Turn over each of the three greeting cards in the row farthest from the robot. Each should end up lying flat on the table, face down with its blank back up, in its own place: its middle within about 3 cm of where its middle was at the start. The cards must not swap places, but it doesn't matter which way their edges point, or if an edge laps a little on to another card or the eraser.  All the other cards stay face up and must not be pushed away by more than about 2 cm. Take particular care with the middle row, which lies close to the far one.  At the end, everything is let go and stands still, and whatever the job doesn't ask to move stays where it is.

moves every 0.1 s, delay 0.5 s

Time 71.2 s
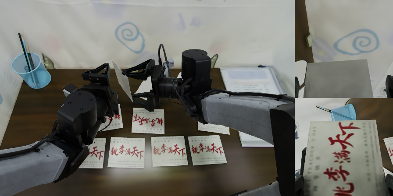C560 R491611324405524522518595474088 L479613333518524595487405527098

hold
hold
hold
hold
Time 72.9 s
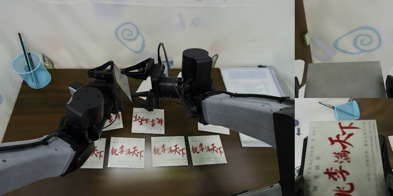C560 R490610323405523520517595475089 L482613336519524595487405527098

L504500502
L503500501
hold
hold
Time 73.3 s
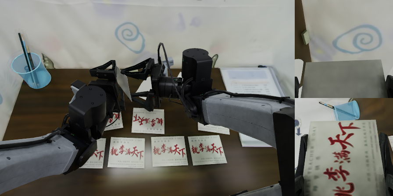C560 R490610323405523520517595475089 L484613337518524595487405527098

hold
hold
L501500499500500499495
L500500500500500499495
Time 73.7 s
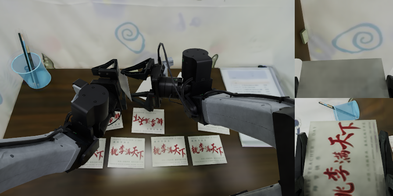C560 R490610323405523520517595475089 L485613337518524595487405527098

L500500500500500500495
L500500500500500500495
L500500500501500500495
L500500500500500500495
L500500499500500500495
L500500499500500500495
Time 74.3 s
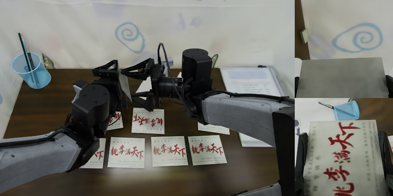C560 R490610323405523520517595475089 L485613337518524595486405527093

L500500499500500500508
hold
hold
hold
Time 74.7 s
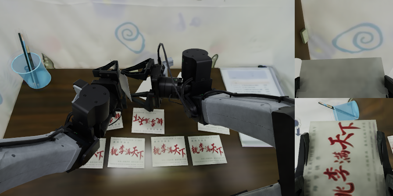C560 R490610323405523520518595475089 L485613337518524595486405527089

hold
R500499500500500500514
R500499500500500500510
R500499500500500500506
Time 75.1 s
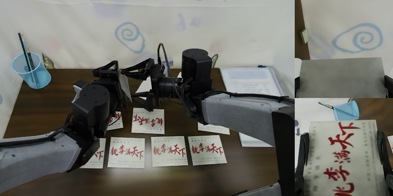C560 R490610323405523520518595475089 L485613337518524595486405527089

hold
hold
hold
R508497500 L498500500
R517496500 L497499499
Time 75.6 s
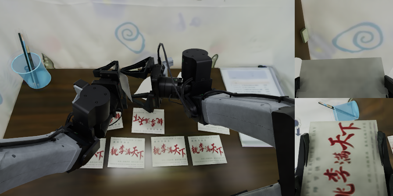C560 R490610323405523520518595475098 L485613337518524595486405527089

R529492499503499499500 L495499499500501502500
R540488501506499498500 L493498499500501504500
R541483501511497498500 L493498498499502506500
R540477503518495496500 L491498499498503511500
R540475503522493493500 L490497500498505514500
R542475505527492491500 L491495502499506516500
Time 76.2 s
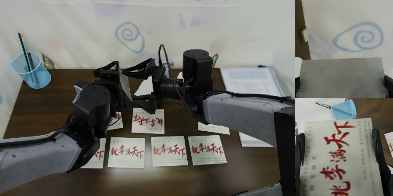C560 R494612322405526519519593468098 L485613337519524595486405527089

R543476507531491490500 L492493505500507516500
R543479509533491489500 L493492508500508517500
R543486509531491488500 L494490511501508516500
R544492509529491487500 L494490513502509516500
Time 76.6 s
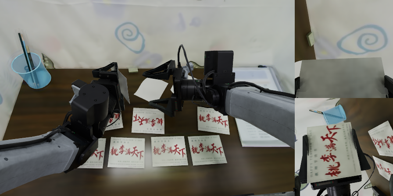C560 R509611321407533518524589462098 L482616336517531594495405532089

R546495509527492486500 L494492513501509517500
R547497508526492485500 L494495513500508517500
R548498507524492484500 L495498513500508517500
R548498506522492483500 L495501514500508518500
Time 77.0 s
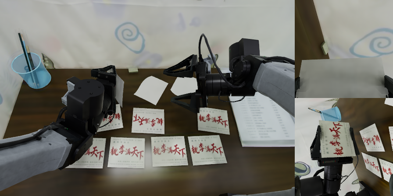C560 R521605320409538518533591474098 L479619336516539591511408537089

R548499505520493483500 L494506514498508518500
R548500503519493483500 L494512514497509520500
R549500502518493482500 L494512515497509521500
R539501502515493485500 L495510513498508518500
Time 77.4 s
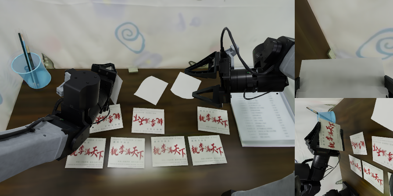C560 R537603322414546521545589494098 L476619339515544589529412538089

R535501501514493484500 L495512514498508520500
R533502500514493483500 L494514515497508522500
R528501500511495487500 L493519515495509526500
R522501499507497491500 L490519515496508527500
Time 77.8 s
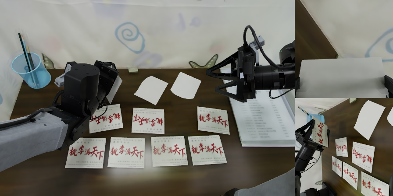C560 R553601323420555526558581509098 L474623342512550586547421539089

R514500500504498495500 L490519516496508528500
R509500500502499497500 L490520515496508528500
R507500501 L491520513496508528500
R506500501 L492518511496508528500
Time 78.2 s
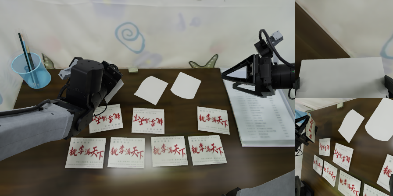C560 R563601323428562530569569523098 L474629345509557582565434539089

R506500501 L493511509498506521500
R505500501 L496509508498506521500
R504500500 L498509508497506520500
R502500500 L500509507497506518500
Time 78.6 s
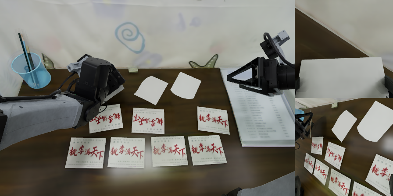C560 R565601323430564531571565526098 L472635348501562578580453536089

L499509506497506519500
L499508505496506520500
L499507505497506519500
L499507506497505517500
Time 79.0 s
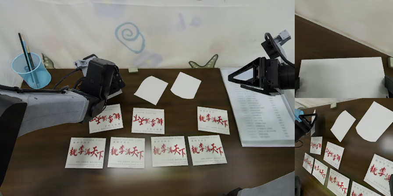C560 R566601323430565531572565526098 L470640350492565576591474532089

L498507505498504515500
L498505505499503511500
L499504504499502507500
L499502504500501504500
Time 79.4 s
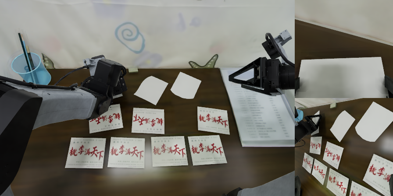C560 R566601323430565531572565526098 L471644350485566574596491527089

L500501505500501503500
L501501504
L501501504
L501501504
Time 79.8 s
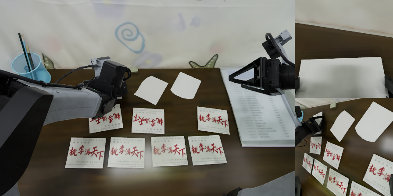C560 R566601323430565531572565526098 L470645350481566573597502524089

L501501503
hold
hold
hold
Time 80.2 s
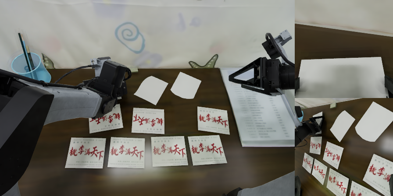C560 R566601323430565531572565526098 L470645351480565573597503524089

hold
hold
L500501499500500500514
L499501500500500500510
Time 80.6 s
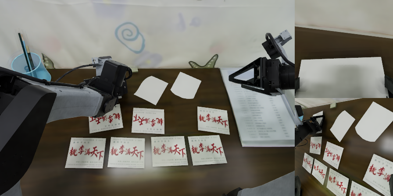C560 R566601323430565531572565526098 L470646352480565573597504523089

L500501499500500500506
hold
hold
hold
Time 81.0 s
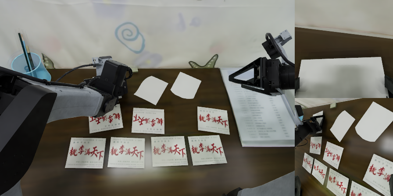C560 R566601323430565531572565526098 L470646352479565573597505523092

L500492501502499499500
L501483503504500498500
L498467497503501498500
L495451491502503498500
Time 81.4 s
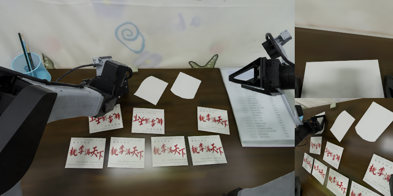C560 R566601323430565531572565526098 L470646352479565573597505523098

L489434479500509498500
L484429468498515497500
L479439457495519498500
L478448453494522498500
L481458451493524498500
L484463452492525498500
L491473463494524498500
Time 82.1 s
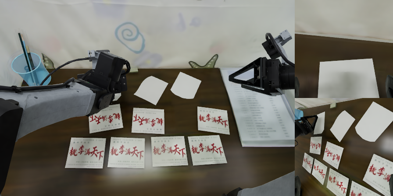C560 R566601323430565531572565526098 L468630345484567573598506517098

L498481474495522497500
L504490486498516497500
L506490494500511497500
L506488498503506497500
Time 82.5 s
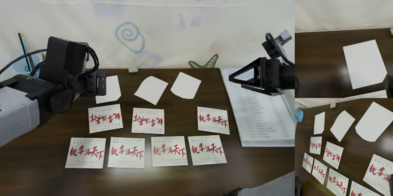C560 R566601323430565531572565526098 L459615332495573568600506501098

L503487499503503497500
L501487500503502497500
L501487500504502497500
L501488500503501497500
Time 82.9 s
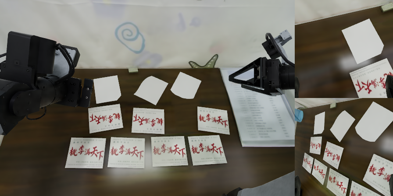C560 R566601323430565531572565526098 L457612323506578562598506482098

L501492500
L500497501
hold
hold
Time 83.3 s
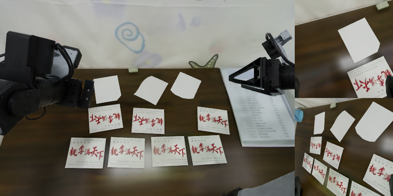C560 R566601323430565531572565526098 L457611323509578562598505480098

hold
hold
hold
hold
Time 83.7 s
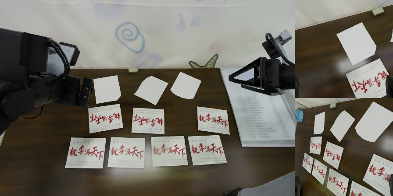C560 R566601323430565531572565526098 L457609323511576564598503479098

hold
hold
hold
hold
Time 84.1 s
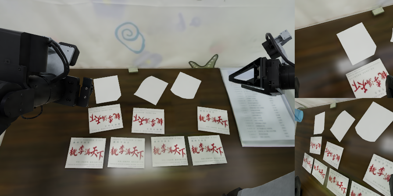C560 R566601323430565531572565526098 L457609323511576564598503479098

hold
hold
hold
hold
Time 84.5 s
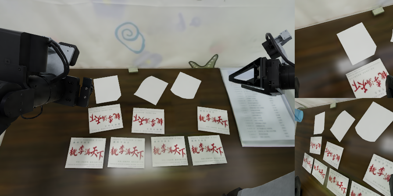C560 R566601323430565531572565526098 L457609323511577564598503480098

done
